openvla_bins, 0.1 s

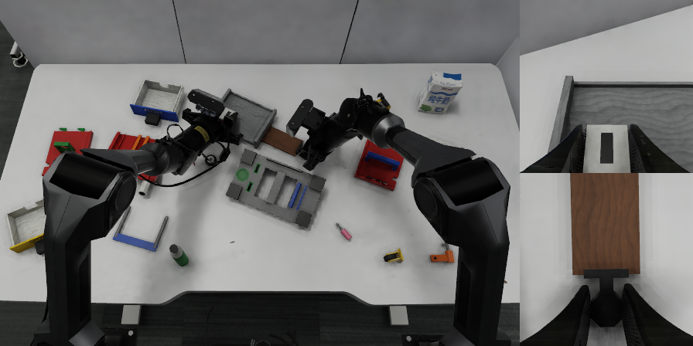R 109 -52 935, -34 24 91, 47 -79 38, 21. L -75 -136 945, 41 -47 78, 88 44 -20, 28. Camera 840, 0 -43 -90

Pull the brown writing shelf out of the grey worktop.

130 129 128 128 128 128 0 128 128 128 128 128 128 0
